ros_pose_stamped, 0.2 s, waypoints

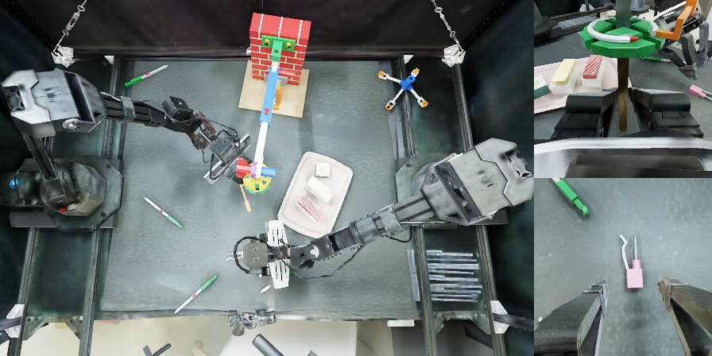R -168 21 48, -4 70 -72, 100 6 0, 39. L 6 7 88, -66 -69 -30, -73 69 0, 10. Camera -165 -10 877, 23 -1 -97, -1 -100 1
right_pose: {position: {x: -0.1675, y: 0.0210, z: 0.0477}, orientation: {x: -0.634, y: -0.676, z: -0.259, w: 0.273}}
right_gripper: {position: 0.0389}
left_pose: {position: {x: 0.0059, y: 0.0074, z: 0.0881}, orientation: {x: 0.318, y: -0.741, z: 0.235, w: 0.544}}
left_gripper: {position: 0.0097}

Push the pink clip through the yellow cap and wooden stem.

right_pose: {position: {x: -0.1659, y: 0.0241, z: 0.0422}, orientation: {x: -0.633, y: -0.675, z: -0.263, w: 0.273}}
right_gripper: {position: 0.0402}
left_pose: {position: {x: 0.0057, y: 0.0076, z: 0.0882}, orientation: {x: 0.317, y: -0.740, z: 0.235, w: 0.544}}
left_gripper: {position: 0.0000}
